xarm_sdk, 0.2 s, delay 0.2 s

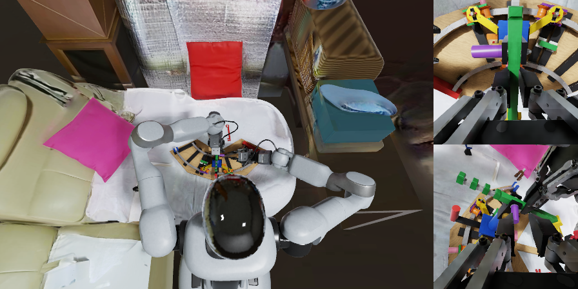R 463 -38 253, 29 85 -44, 87 -5 48, 22. L 508 25 211, -1 -4 -100, 6 100 -4, 13. Camera -80 34 1396, 47 -1 -88, -2 -100 -1
right.set_servo_cartesian([462.9, -37.9, 253.3, 132.0, -49.3, 126.5])
right.set_gripper_position(186)
left.set_servo_cartesian([507.9, 25.4, 211.4, -177.6, -0.4, 176.4])
left.set_gripper_position(112)

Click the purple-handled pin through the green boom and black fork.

right.set_servo_cartesian([461.5, -46.1, 255.2, 132.6, -48.8, 125.9])
right.set_gripper_position(196)
left.set_gripper_position(0)
